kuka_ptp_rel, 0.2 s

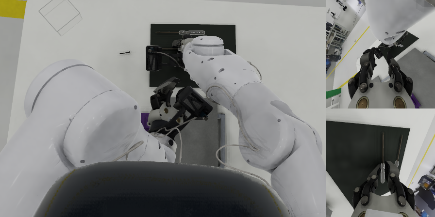R joints -15 -98 -57 -28 -25 -17 8, 556 -15 18, 39 26 -89, 90 9 42, 11. L joints -25 -117 61 -113 -109 51 78, 385 -11 236, 90 -16 -40, -37 -75 -55, 29. Camera 183 0 1062, 18 2 -98, 10 -100 0

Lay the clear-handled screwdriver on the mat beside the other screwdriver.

R: PTP_REL {A1 0.05, A2 0.02, A3 0.08, A4 -0.25, A5 0.12, A6 0.22, A7 0.06}
R: GRIP(5.8)
L: GRIP(30.2)
